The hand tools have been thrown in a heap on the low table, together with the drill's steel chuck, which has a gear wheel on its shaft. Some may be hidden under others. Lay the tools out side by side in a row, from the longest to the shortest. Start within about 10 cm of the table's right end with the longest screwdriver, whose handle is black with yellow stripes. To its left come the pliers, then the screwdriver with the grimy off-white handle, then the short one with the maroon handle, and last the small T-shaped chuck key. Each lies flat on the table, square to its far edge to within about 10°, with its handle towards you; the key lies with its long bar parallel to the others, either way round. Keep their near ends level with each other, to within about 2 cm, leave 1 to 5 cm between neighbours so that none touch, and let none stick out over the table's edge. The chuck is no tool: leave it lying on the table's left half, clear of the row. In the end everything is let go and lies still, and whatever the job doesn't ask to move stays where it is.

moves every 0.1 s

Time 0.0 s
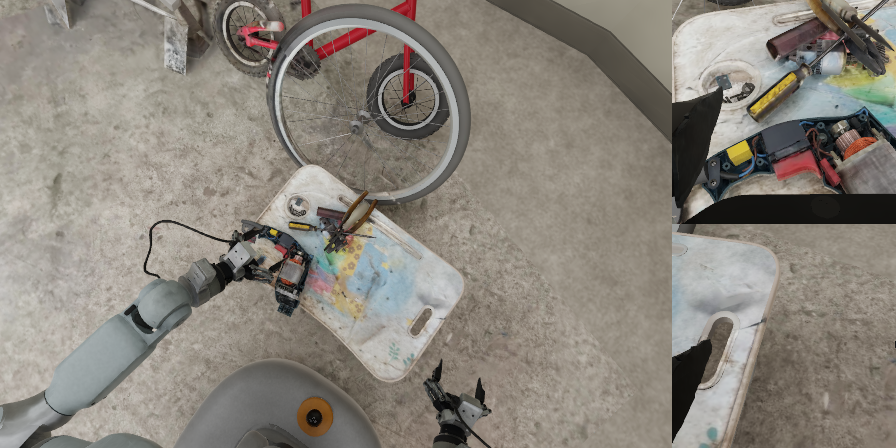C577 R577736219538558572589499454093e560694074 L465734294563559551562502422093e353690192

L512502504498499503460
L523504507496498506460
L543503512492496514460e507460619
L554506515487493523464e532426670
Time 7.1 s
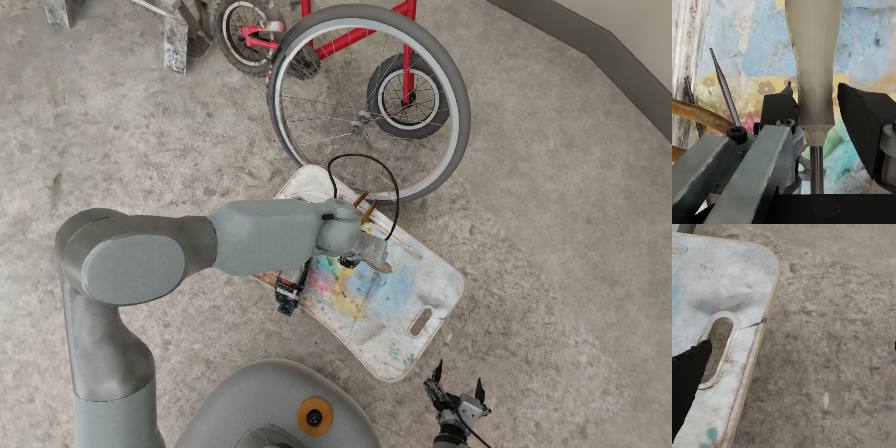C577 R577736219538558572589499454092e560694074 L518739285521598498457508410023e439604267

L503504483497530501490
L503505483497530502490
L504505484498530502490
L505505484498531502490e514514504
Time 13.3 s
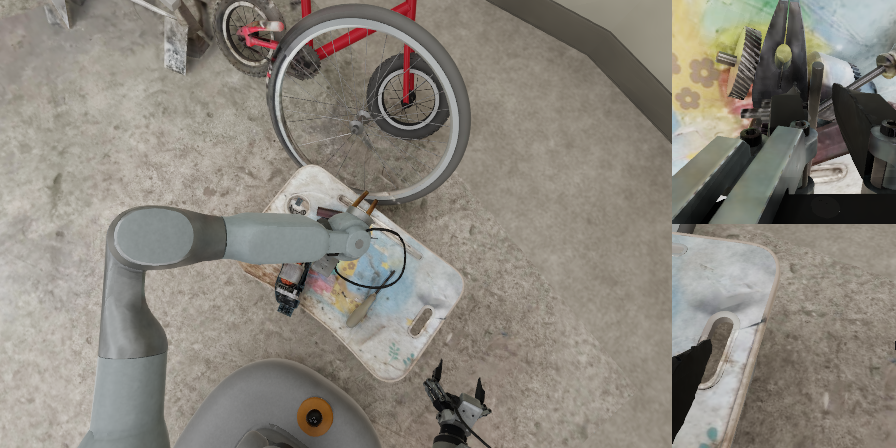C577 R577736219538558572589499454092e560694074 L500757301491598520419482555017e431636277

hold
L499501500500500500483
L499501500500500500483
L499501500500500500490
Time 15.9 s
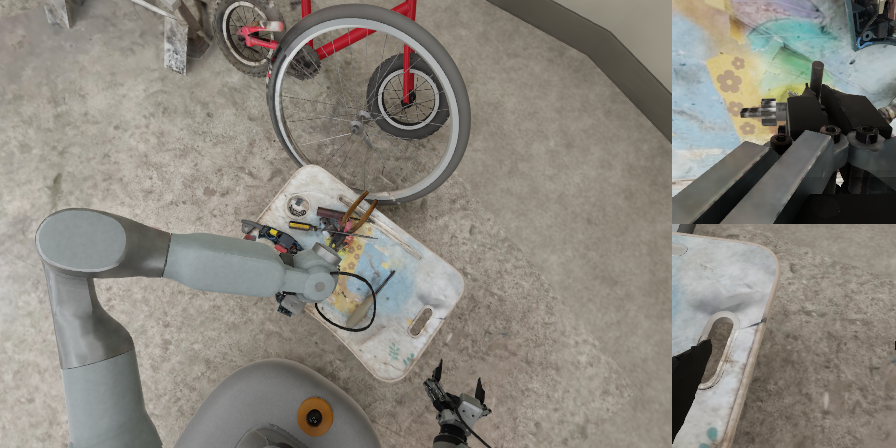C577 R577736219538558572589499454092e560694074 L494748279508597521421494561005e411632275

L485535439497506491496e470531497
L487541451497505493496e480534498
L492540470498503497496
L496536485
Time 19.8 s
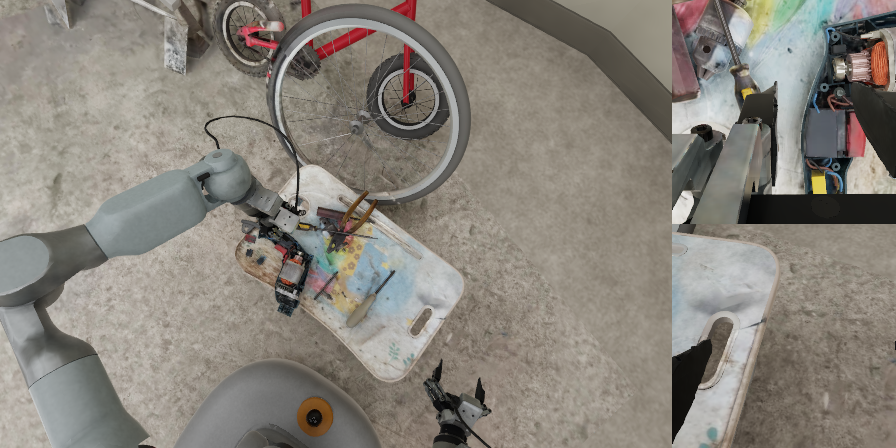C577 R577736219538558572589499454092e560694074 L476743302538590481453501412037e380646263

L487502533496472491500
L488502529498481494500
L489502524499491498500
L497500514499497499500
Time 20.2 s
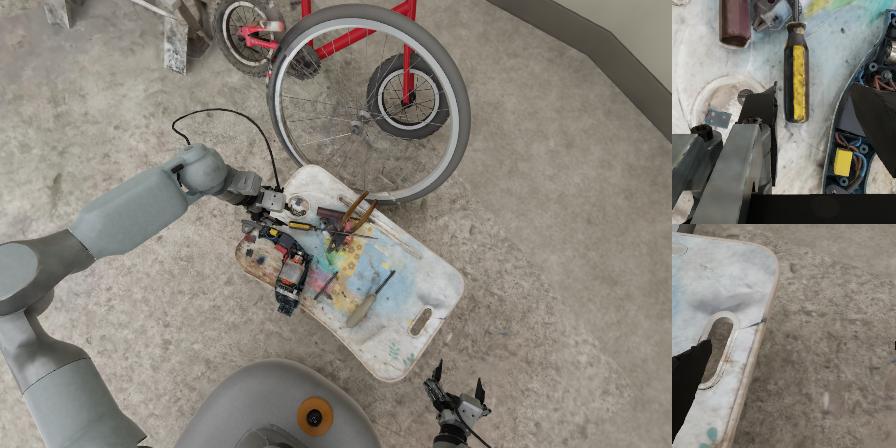C577 R577736219538558572589499454092e560694074 L471744312548587488475501403037e376648260

L500500505
hold
hold
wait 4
L506510498
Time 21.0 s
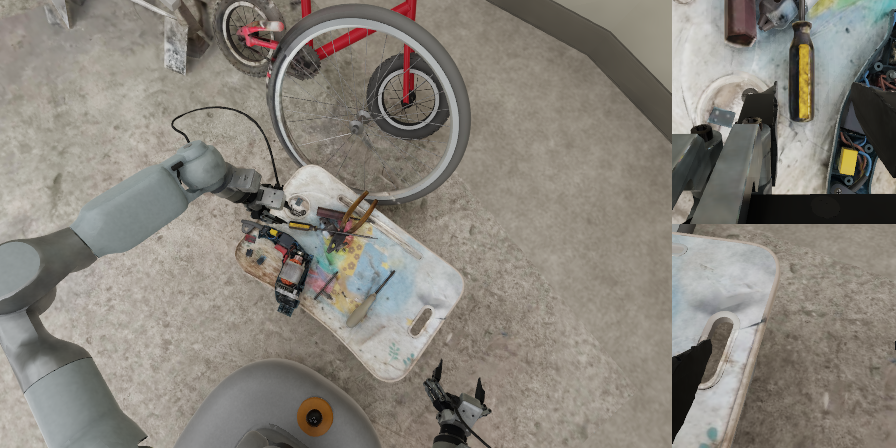C577 R577736219538558572589499454092e560694074 L472745313548587488475500403037e377648261

L512521497
L518535494
L520542494
L516536494
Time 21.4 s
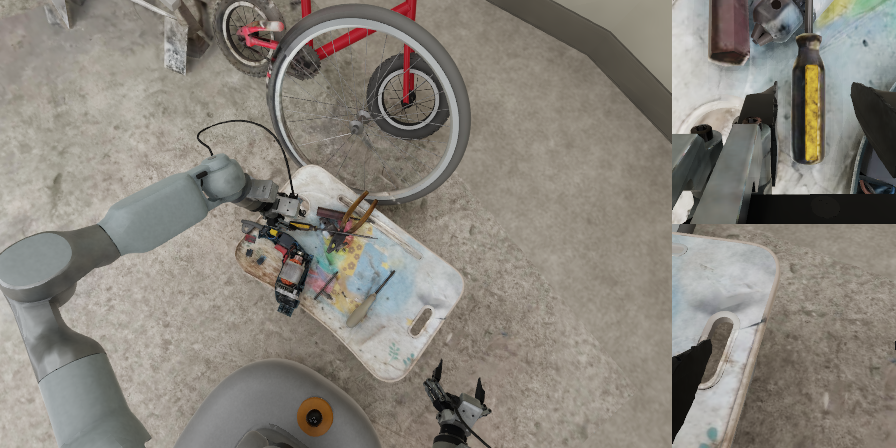C577 R577736219538558572589499454092e560694074 L480758310549587488475500403037e383652265

L511527497
L507518500e506512502
L505514499e504510501
L502507500
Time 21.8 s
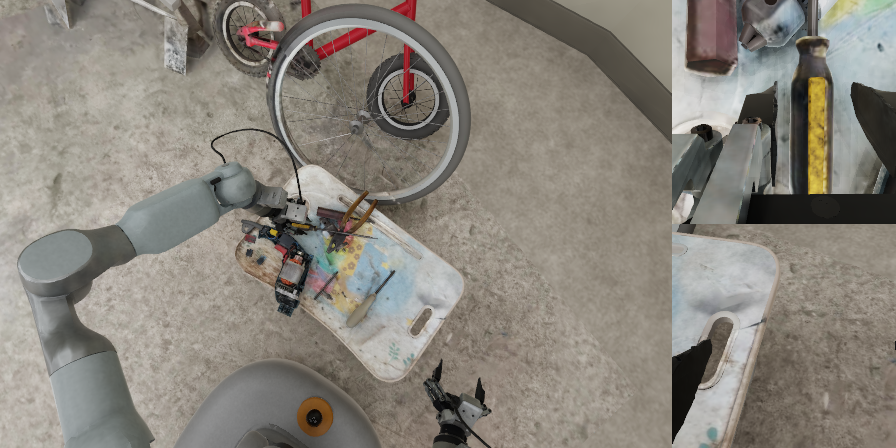C577 R577736219538558572589499454092e560694074 L483764309548587487475500403037e387656267

L501502501
hold
hold
L500500501501499500463
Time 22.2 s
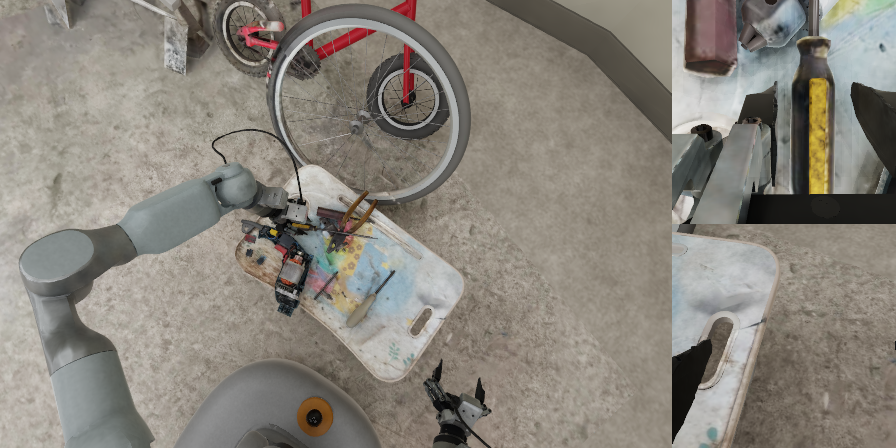C577 R577736219538558572589499454092e560694074 L483765309548587487475500403037e387656267

L500500501501499500463
L499500499500500500474
L499499500500500500480
L499491500500500500480
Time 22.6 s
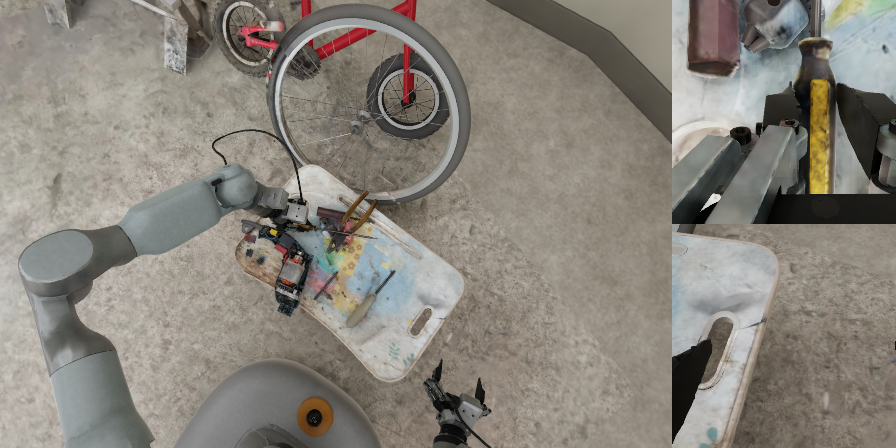C577 R577736219538558572589499454092e560694074 L483765310548587488476501403021e387656267

L499482500500500500480
L500466502
L501456501
L502459502
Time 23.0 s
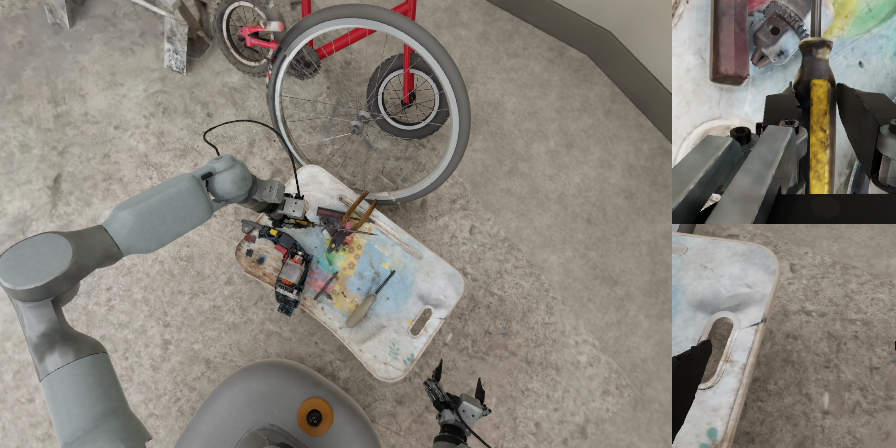C577 R577736219538558572589499454092e560694074 L482754310548587488476500403021e383652265

L502467500
L500483499
L501493500
hold
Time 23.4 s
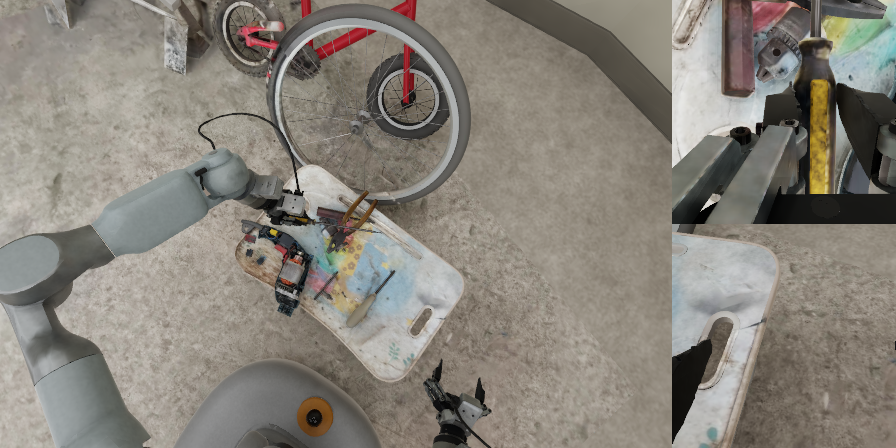C577 R577736219538558572589499454092e560694074 L483746310549587488476500403021e381650264

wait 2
L506500492
L512501485500498500490
L525502469500492502490
L532504458500487504490
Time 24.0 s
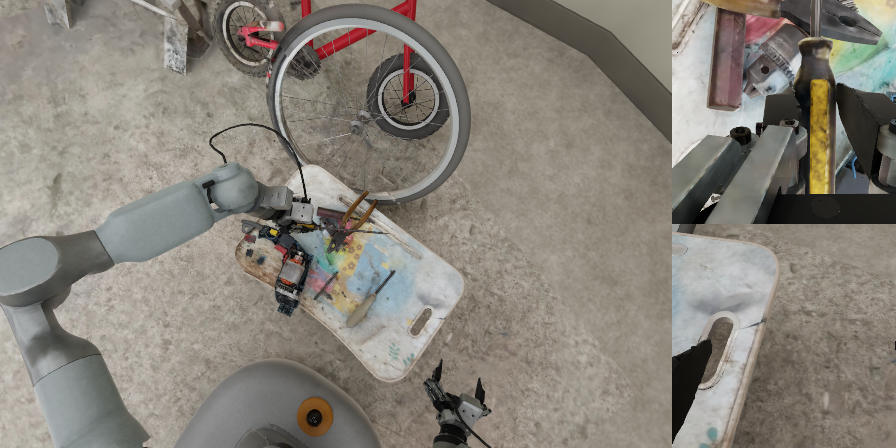C577 R577736219538558572589499454092e560694074 L489747303547588494486501401021e382650264

L541504444500485504490
L543505443500482505490
L544505439499482505490
L538505444499481508490
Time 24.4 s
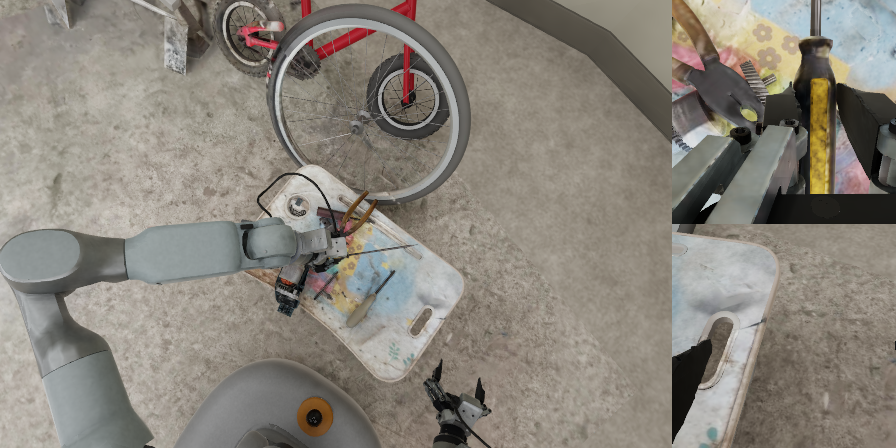C577 R577736219538558572589499454092e560694074 L506748284542591506514500401021e392646269

L537507441498479509490e561491525
L540507438498478508490e572502524
L542507438498478507490e580508519
L541507439497479507490e584515512
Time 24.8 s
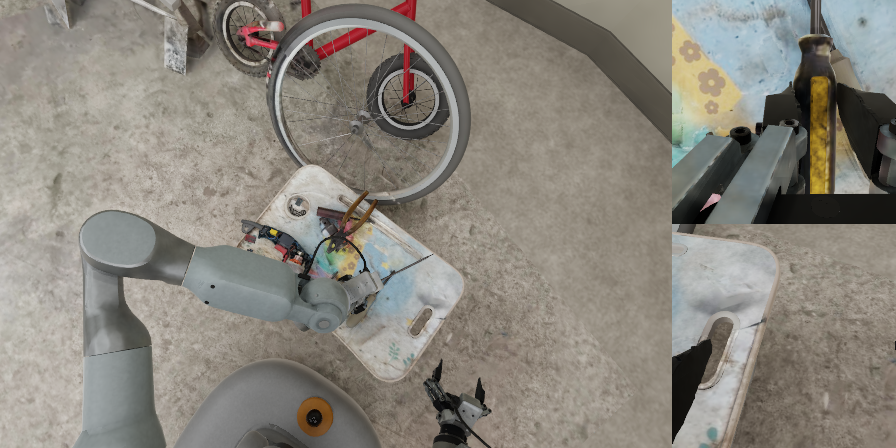C577 R577736219538558572589499454092e560694074 L522751261529595515545500411021e420647277

L541506444497481506490
L541505451497479505490
L542506452496479504490e571531487
L541507452496480503490e566536480
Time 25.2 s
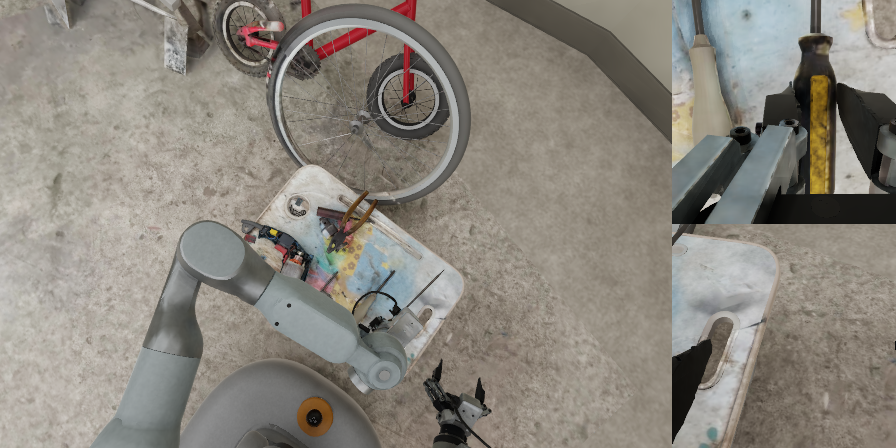C577 R577736219538558572589499454092e560694074 L538753239517597517570501428021e450656274

L533519461497486502490
L527529470498493501490
L512534487500496501490
L504533496
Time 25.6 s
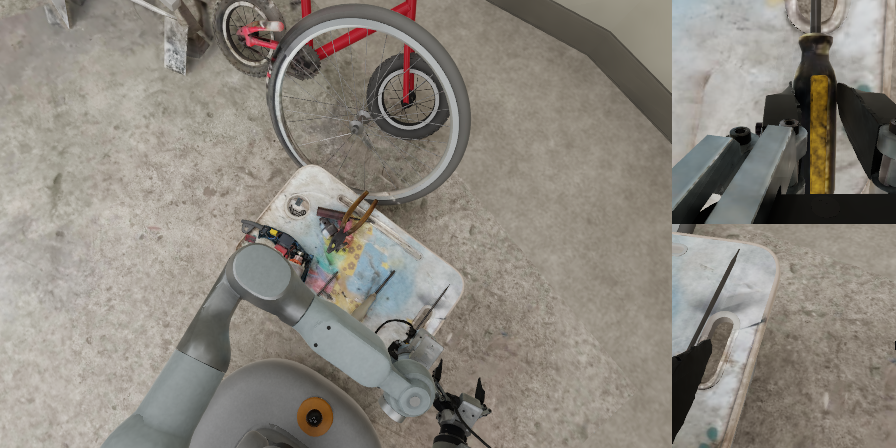C577 R577736219538558572589499454092e560694074 L547763228514598517576500435021e465666267

L499524501e500519495
L500516501e498515496
L500507500
L501502501
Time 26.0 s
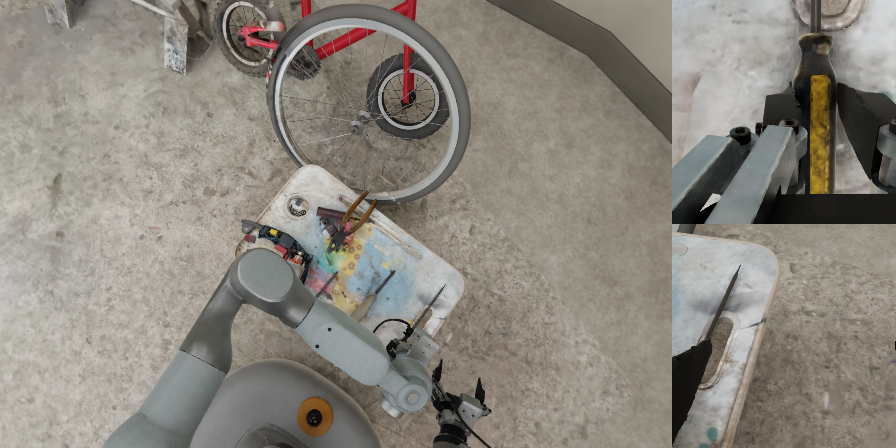C577 R577736219538558572589499454092e560694074 L546769228514598517577500436021e465671266

hold
hold
L500501500500500500540
L500501500500500500540
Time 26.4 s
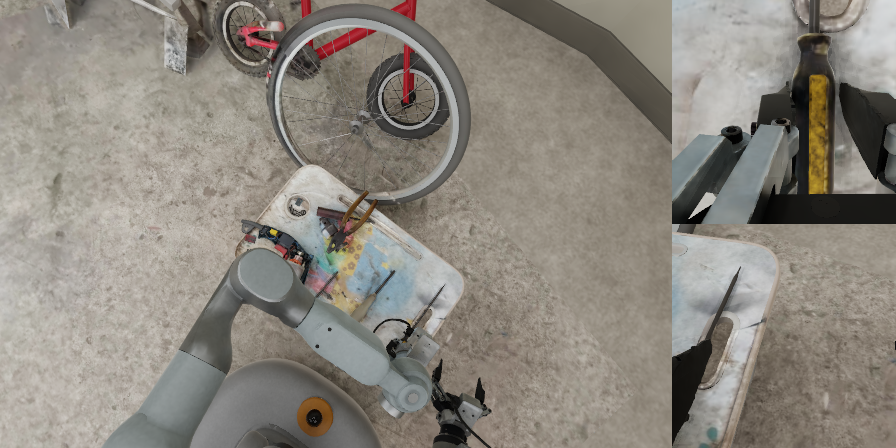C577 R577736219538558572589499454092e560694074 L546769228514598517577500436035e465671266

L500500499499500500540
L500500500499500500526
L500489501500500500513
L499478501500500501506
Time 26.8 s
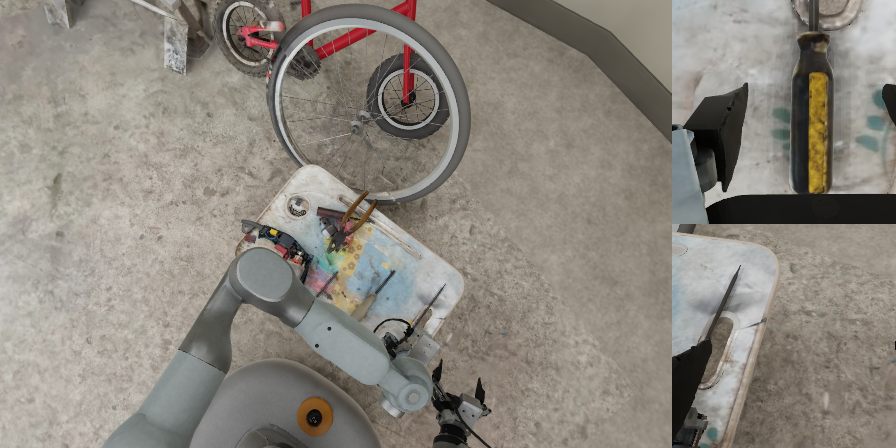C577 R577736219538558572589499454092e560694074 L546767228513598516577500436069e464669266

L499461506
L496451512501500501500
L489458529502500502500
L484471541502500503500
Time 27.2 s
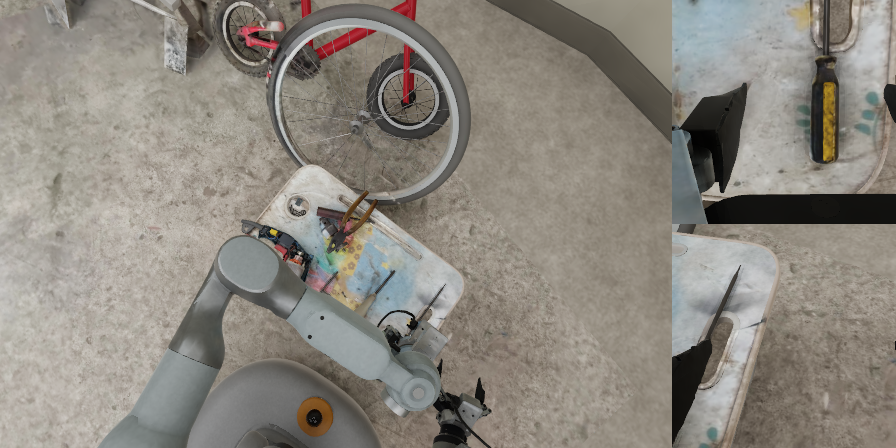C577 R577736219538558572589499454092e560694074 L543751236511598517576503435070e460661270

L476488556503498505500
L476496561503499505500
L473501565503499506500
L472501565503499506500
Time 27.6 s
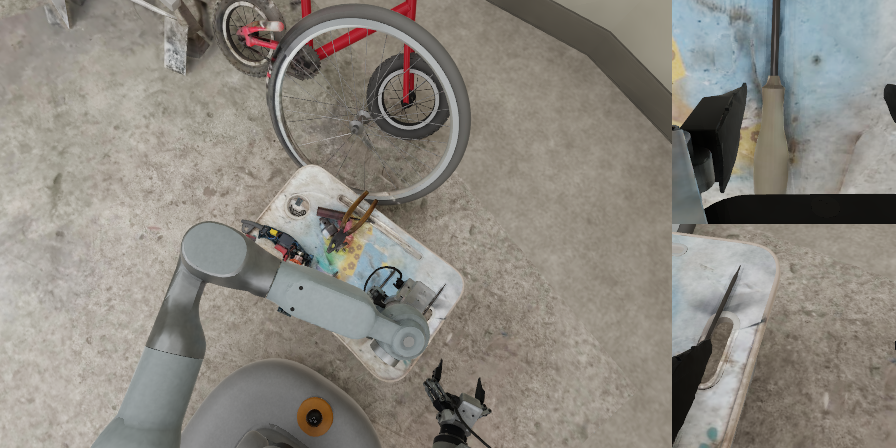C577 R577736219538558572589499454092e560694074 L534749260503598521575511435070e449655275

L473501564503498506500
L473501565503498506500
L473501566503499506500
L473501567503499505500
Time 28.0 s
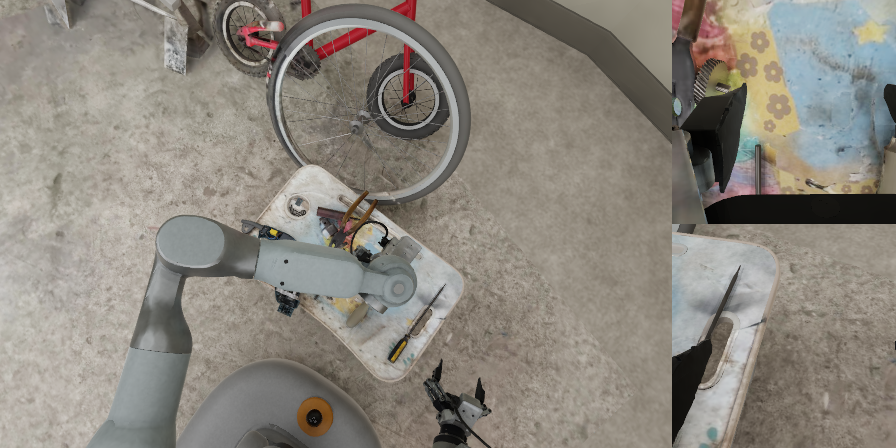C577 R577736219538558572589499454092e560694074 L524750285495597525574520436070e441652277

L474501563503498505500
L475500559503498504500e493485501
L482500544502499502500e497483501
L485498534
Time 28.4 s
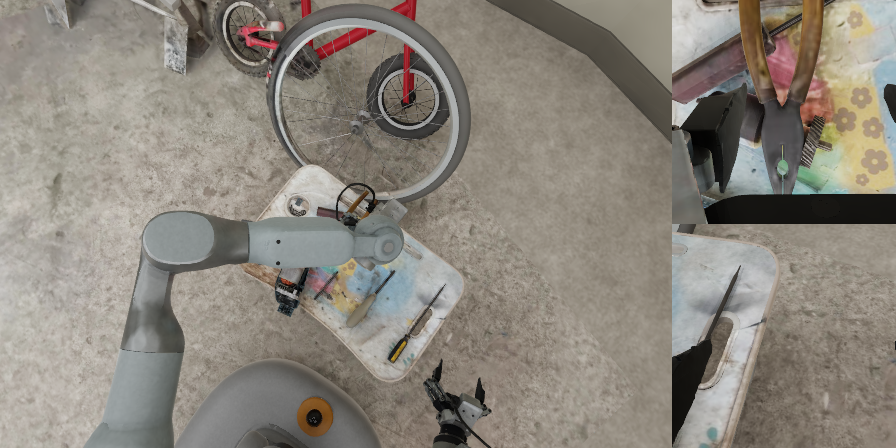C577 R577736219538558572589499454092e560694074 L516750305491596527574525437070e438648277

L492499516
L496499506
hold
hold
L498512505
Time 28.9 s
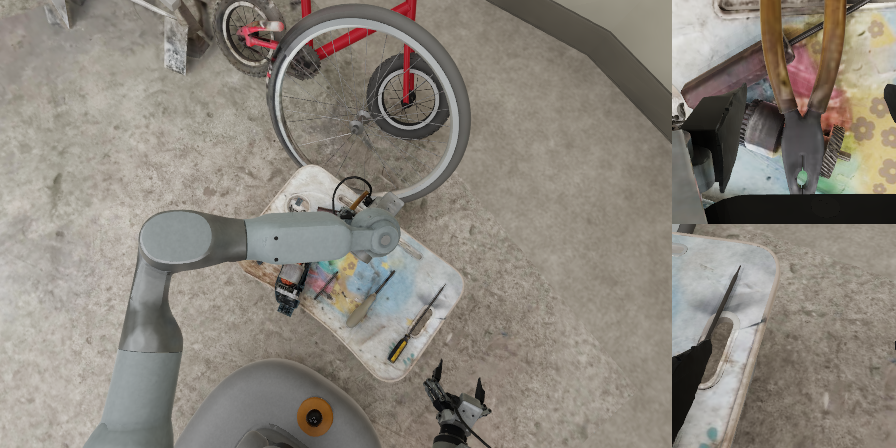C577 R577736219538558572589499454092e560694074 L515751309491596528574525437070e437648277

L497525508501500501500
L494532508
L496530507
L496522507e509500499
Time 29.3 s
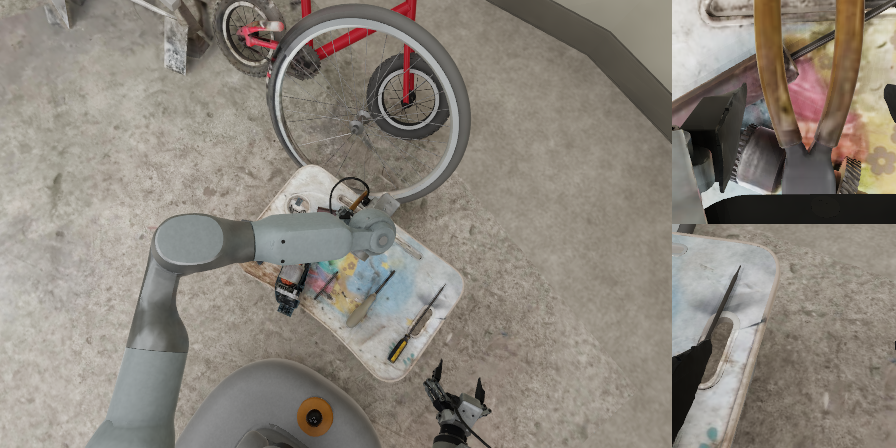C577 R577736219538558572589499454092e560694074 L514762311490595528573526437070e439653277

L496517505e510495499
L498506504
L499501503
L501499502
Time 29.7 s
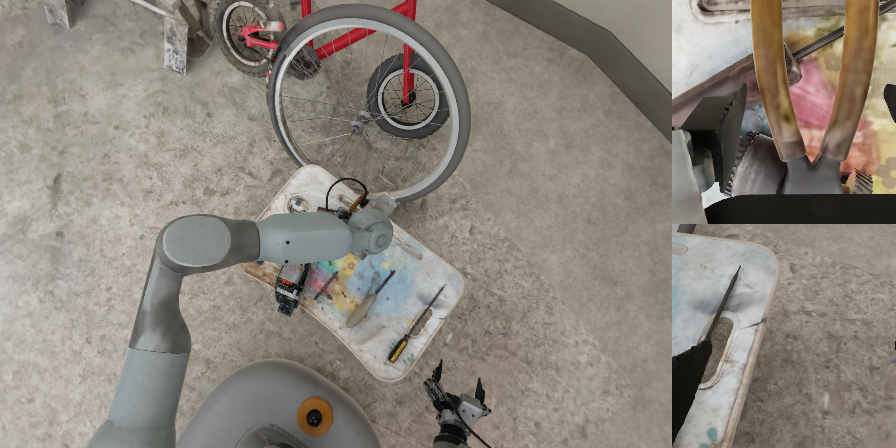C577 R577736219538558572589499454092e560694074 L513765312490595528573527438070e441652277

L501499502
hold
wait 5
L500500500500500500460
L500500500500500500460
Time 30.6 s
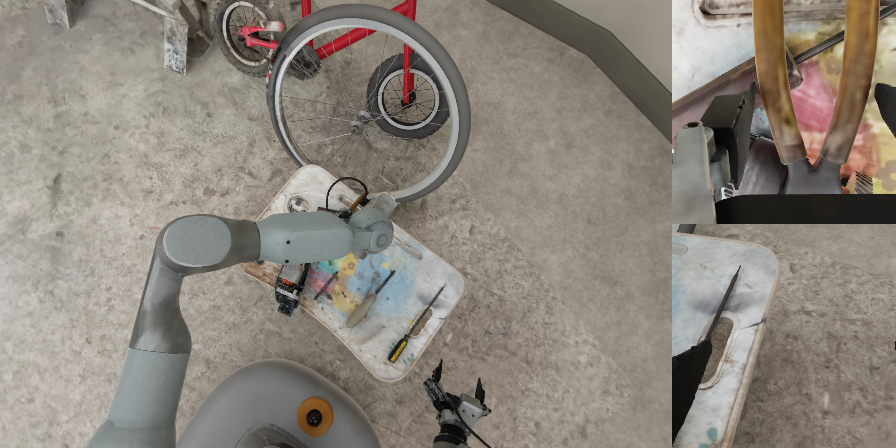C577 R577736219538558572589499454092e560694074 L513765313490595528574527438058e441651277

L500500500500500500460
L500499500500500500460e506489500
L500491500500500500460e505483500
L499483500500500500460
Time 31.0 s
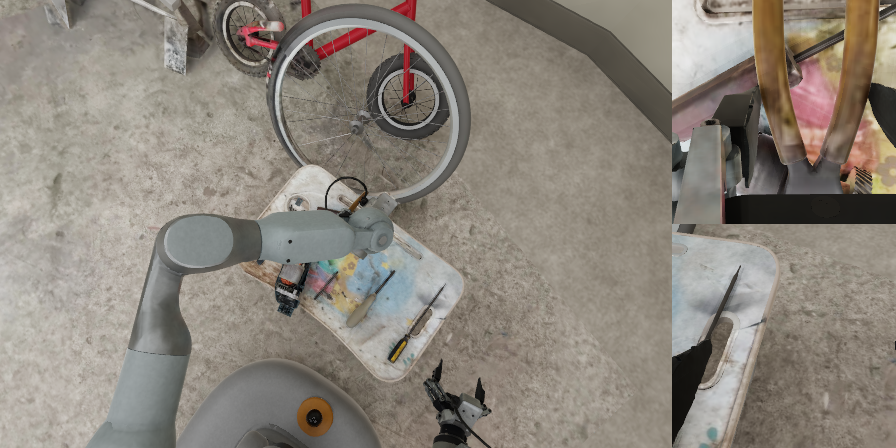C577 R577736219538558572589499454092e560694074 L513763312490595528574526438055e442647277

L500470501
L500460501
L503461501
L503469500
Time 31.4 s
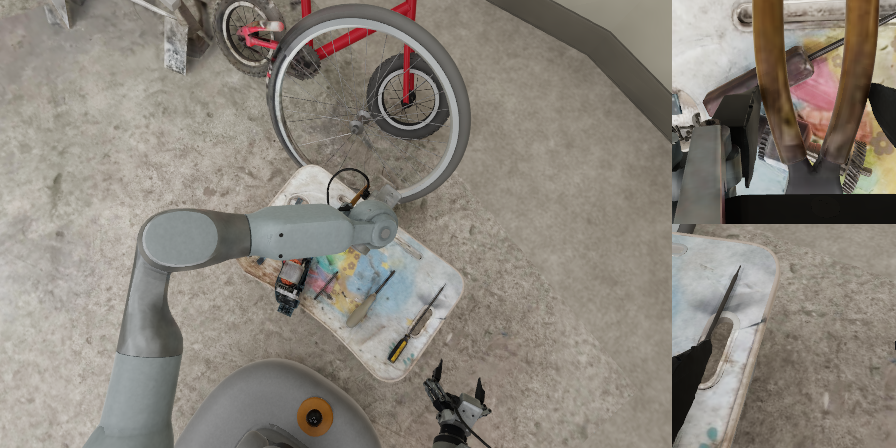C577 R577736219538558572589499454092e560694074 L513749313490595528574526438055e440640277

L500485499
L500494500
hold
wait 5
L505500491500505500490
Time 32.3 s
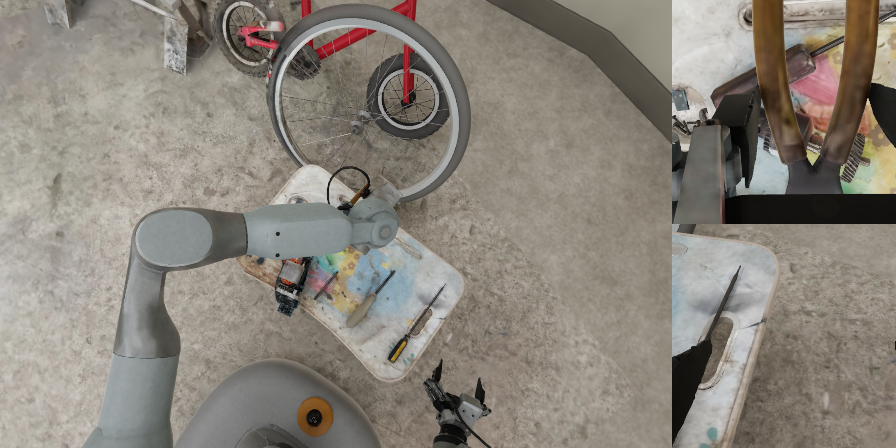C577 R577736219538558572589499454092e560694074 L513747312490595529573527437055e439637277

L509501481500509500490
L513502474498520498490
L513502474498529498490
L507501478499531499490
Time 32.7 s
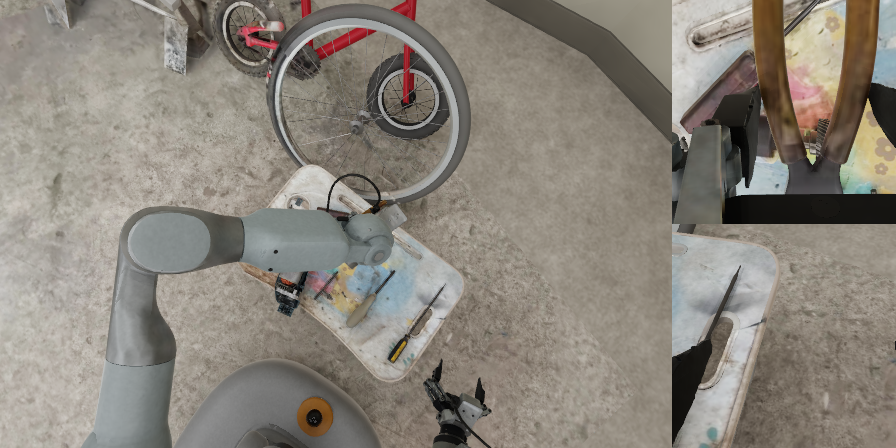C577 R577736219538558572589499454092e560694074 L518747304500596528555523420055e440629275

L506502479499530500490
L505503479498530500490e505475492
L507503478498531500490
L507503479498530500490
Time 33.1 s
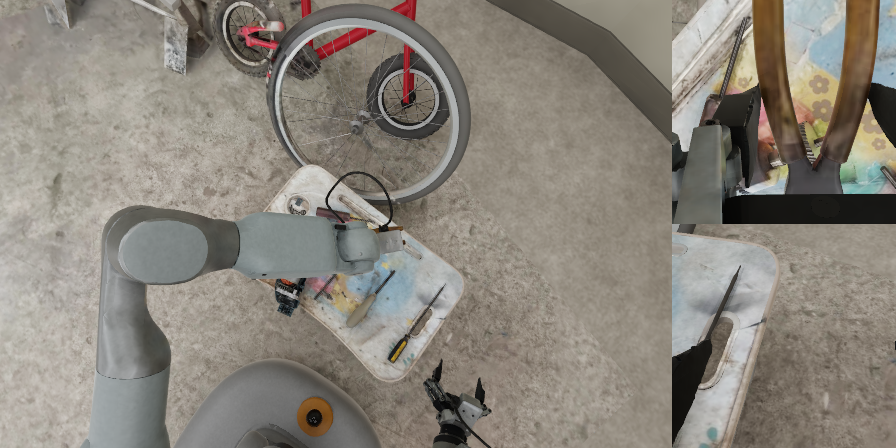C577 R577736219538558572589499454092e560694074 L522748294514597522508521403054e442618272

L507503478497529499490
L508502479497530499490e512482492
L507502480497530500490e519479489
L507502481498530502490
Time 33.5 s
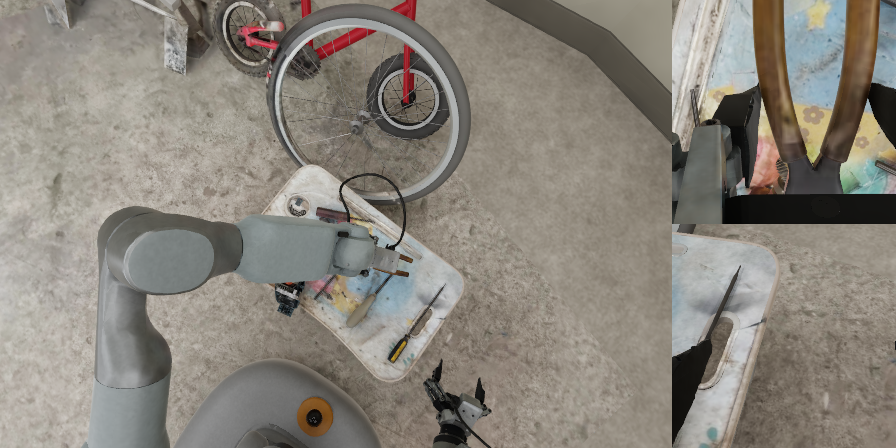C577 R577736219538558572589499454092e560694074 L526749285522597509465516408054e445612270

L507502483498529501490
L509502482498530501490
L508502483498530501490
L509502483498530501490e509508501
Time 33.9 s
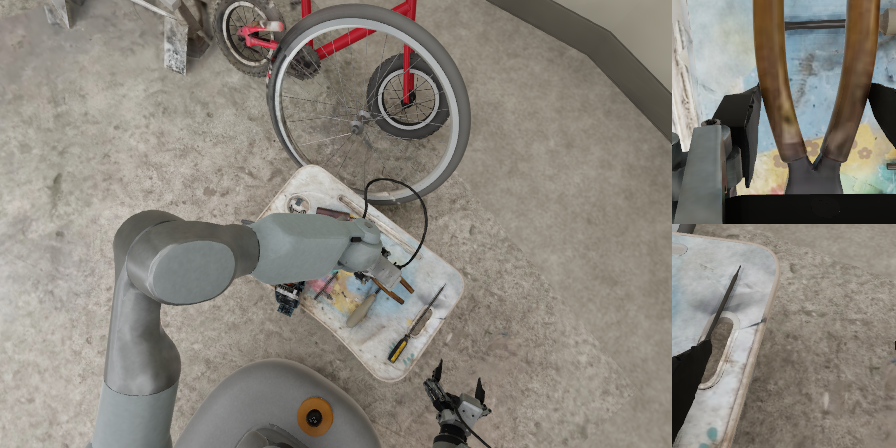C577 R577736219538558572589499454092e560694074 L529749277523597497432513428054e451611267

L508503483499529502490e508512503
L510503480498529502490
L511502479498530502490
L510502481498530502490e514515501
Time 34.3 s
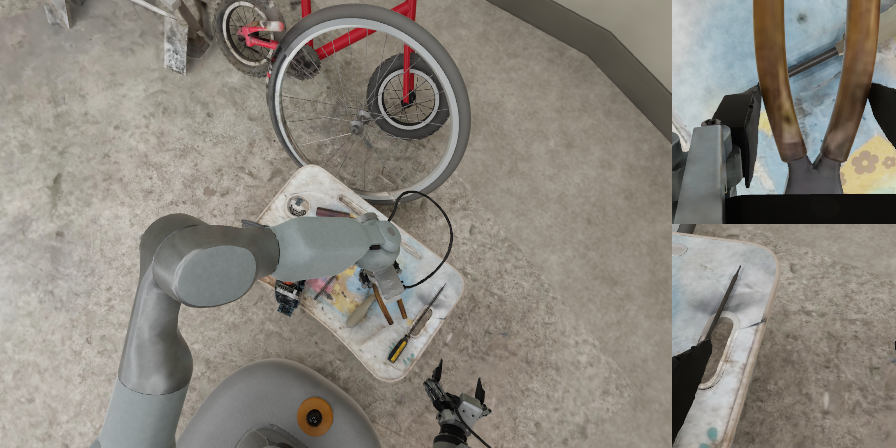C577 R577736219538558572589499454092e560694074 L532750268514598485405509470054e458615267

L510502481498530502490e512520503
L511503481498529502490
L511503481499530502490
L510503480500530502490e517521499
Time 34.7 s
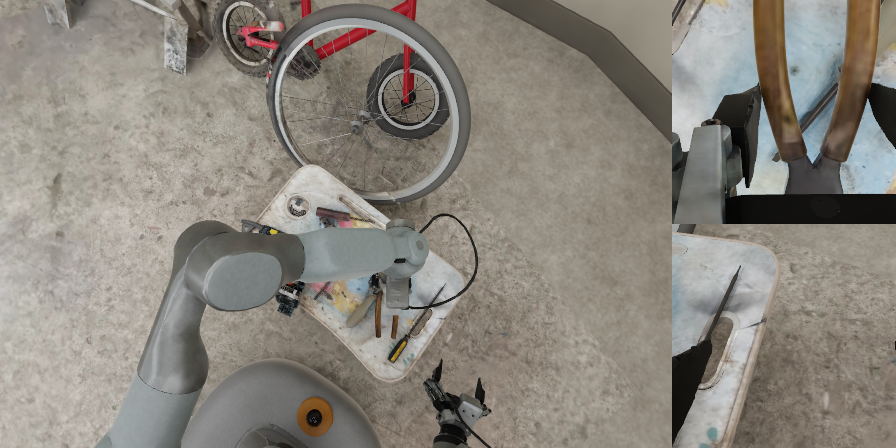C577 R577736219538558572589499454092e560694074 L536751260503598479401506514054e465621266

L509504481500530503490e514527501
L511507478499529502490
L512509480500530502490
L509520483500525502490e517535497
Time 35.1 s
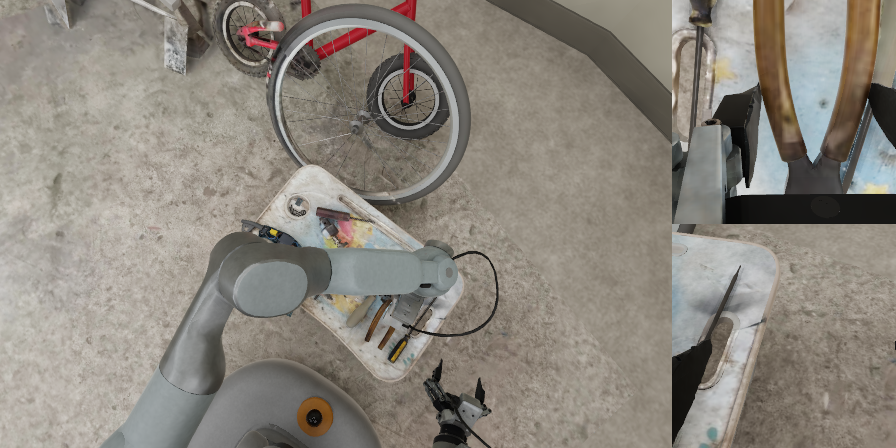C577 R577736219538558572589499454092e560694074 L539753252492598480414503551054e472628264

L507531486501518502490e511547501
L502534491499508501490
L502529495
L501521502e496532503
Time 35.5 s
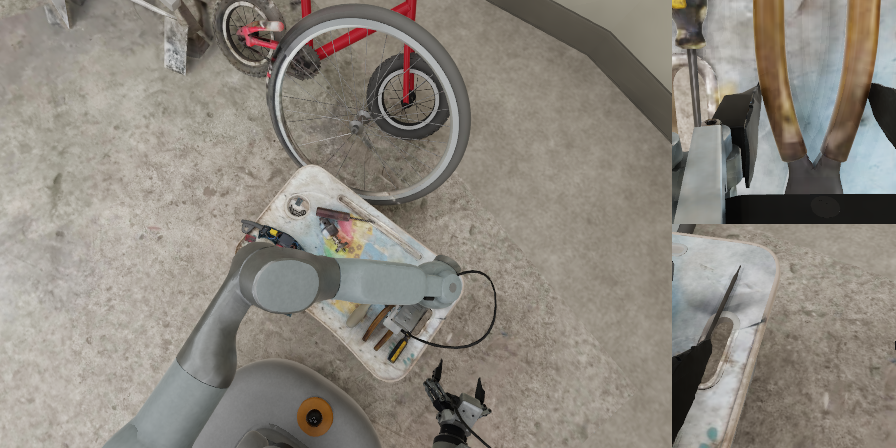C577 R577736219538558572589499454092e560694074 L541765249488598483423502564054e475643264

L500517502e493533504
L501510499
L500504499
hold
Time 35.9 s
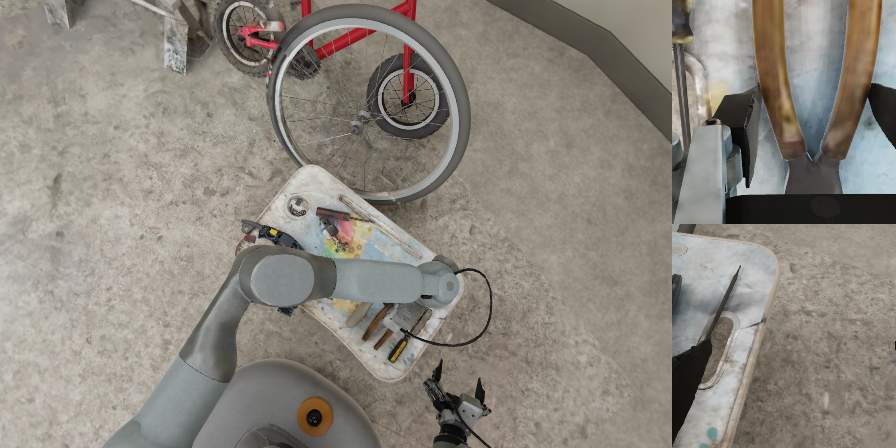C577 R577736219538558572589499454092e560694074 L542769249488598483423502564054e473650265

hold
hold
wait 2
L499501500500500501514
L499501500500500501512
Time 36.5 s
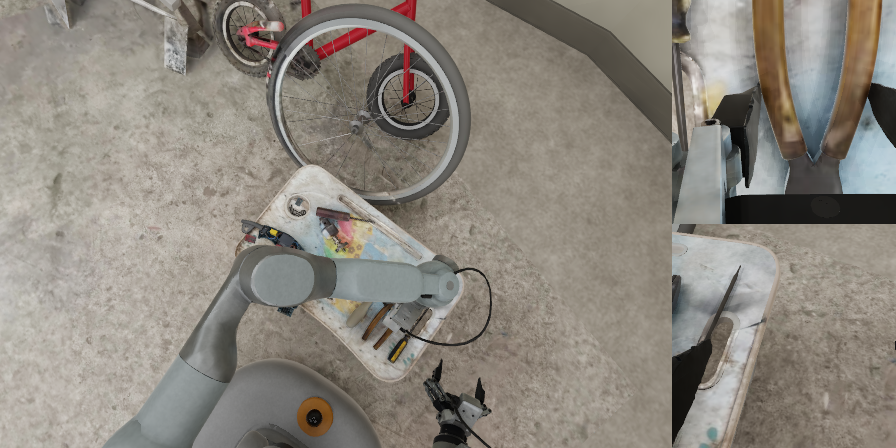C577 R577736219538558572589499454092e560694074 L541769250487598483423501564058e473651265

L500500499500500500510
Le493514503
L500490498e490510505
L500482496
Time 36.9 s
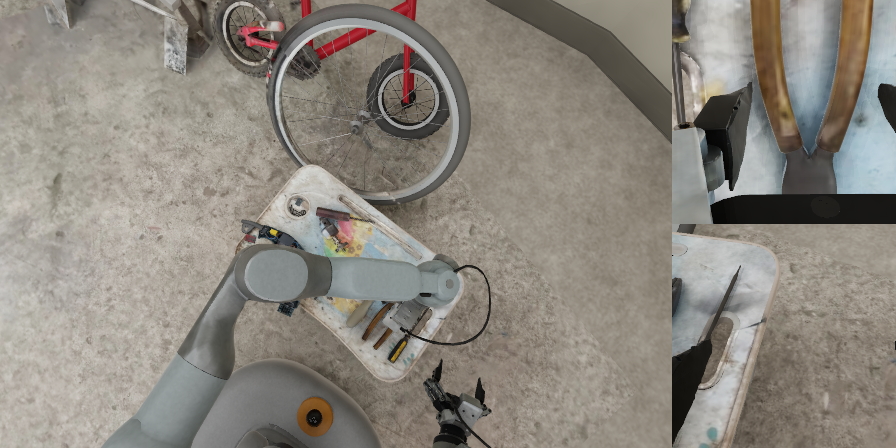C577 R577736219538558572589499454092e560694074 L541767250487598483423501564064e471652266

L499466502500503499500
L495456509501506499500
L488462524502512498500
L481474532505517497500
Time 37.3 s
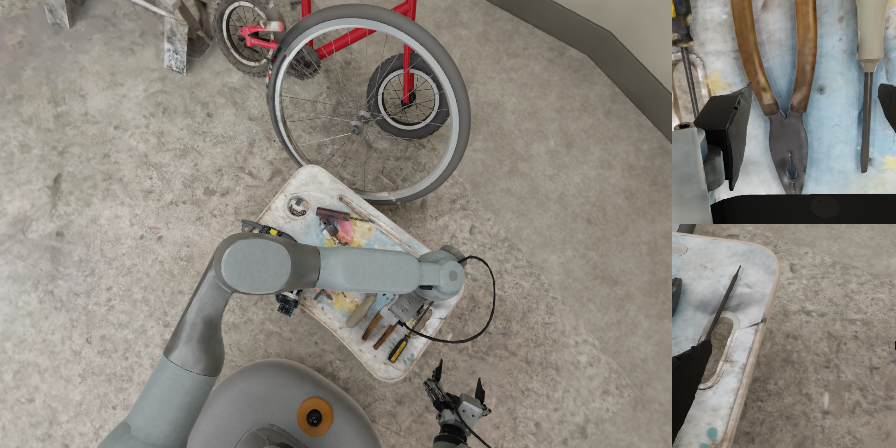C577 R577736219538558572589499454092e560694074 L538752257487598487432501573064e466644269

L485489521505509498500
L496496501e492505504
L501500494e498508501
L499501498
